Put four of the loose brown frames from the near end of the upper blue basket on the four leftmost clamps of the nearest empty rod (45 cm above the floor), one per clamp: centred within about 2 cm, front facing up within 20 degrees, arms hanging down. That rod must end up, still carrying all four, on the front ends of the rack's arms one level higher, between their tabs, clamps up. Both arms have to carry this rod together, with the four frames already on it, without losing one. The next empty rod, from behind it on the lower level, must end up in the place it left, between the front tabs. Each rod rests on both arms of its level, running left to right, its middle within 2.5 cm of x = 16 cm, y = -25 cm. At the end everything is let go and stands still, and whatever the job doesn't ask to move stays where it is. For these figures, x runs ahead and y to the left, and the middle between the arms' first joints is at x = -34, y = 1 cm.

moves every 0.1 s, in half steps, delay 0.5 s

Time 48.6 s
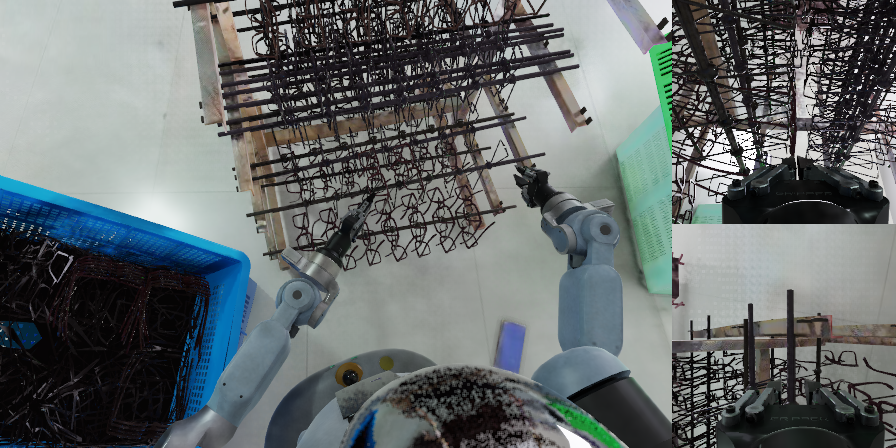C569 R609727372491557582516582445025e604696224 L521710350557504582498400506004e432699209

L501502498498500499510
L500500500500500500507
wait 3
L495498495
L491498487
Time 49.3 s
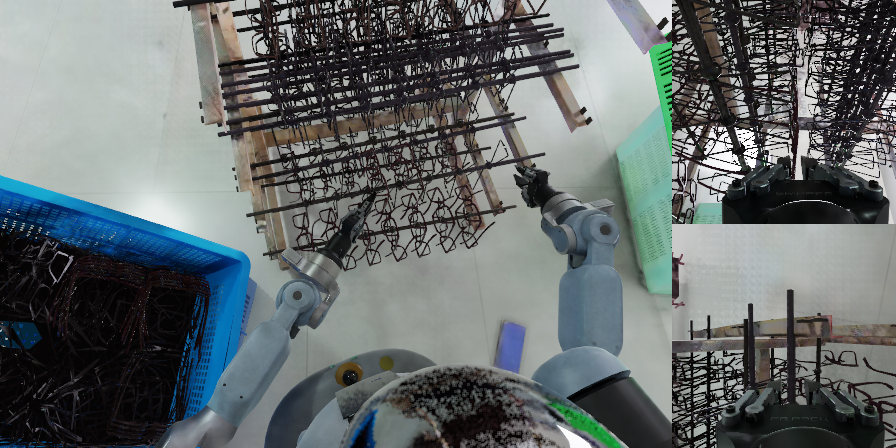C569 R609727372491557582516582445025e604696224 L521711349557504582498400506013e432699209

L464500473504500507500
L442502463508498515500
L411504463516498531500
L398502465524498542500
L393496466524500546500
L402490462524504546500
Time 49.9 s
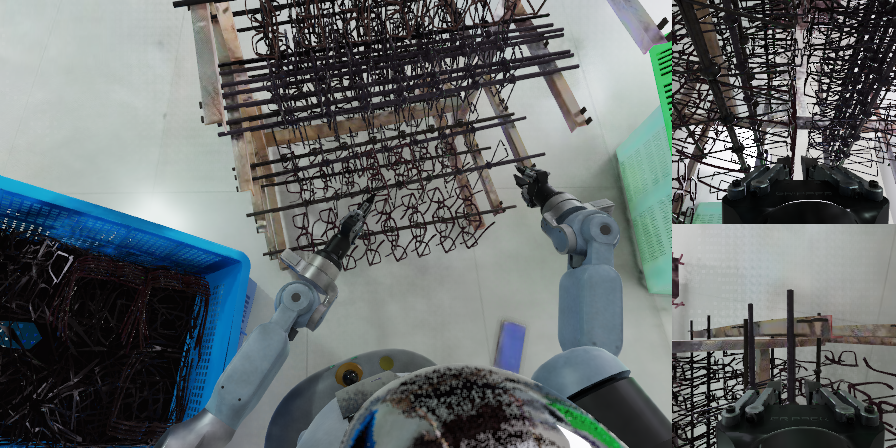C569 R609727372491557582516582445025e604696224 L519711346557504582500400505013e428697206

L410482458525506544500
L413484455523506546500
L422482451523510546500
L429478449521514545500
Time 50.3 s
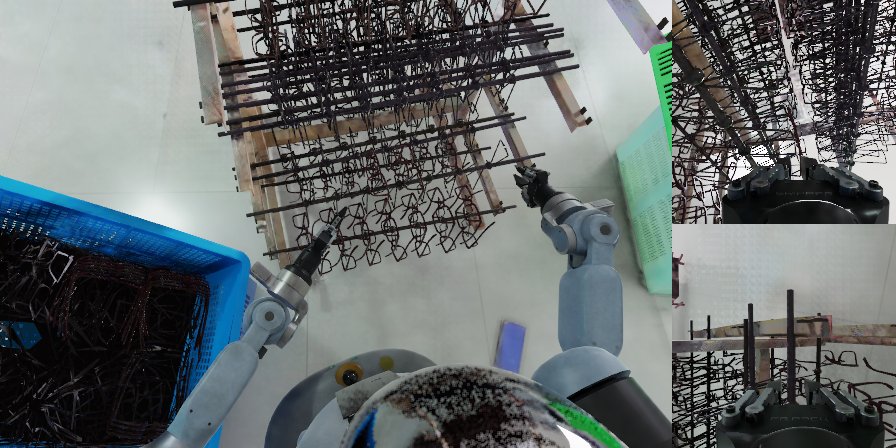C569 R609727372491557582516582445025e604696224 L499712338555508583528404490013e415688197

L434480446518516547500
L439478444518516547500
L444482439517520544500
L447484436515522544500
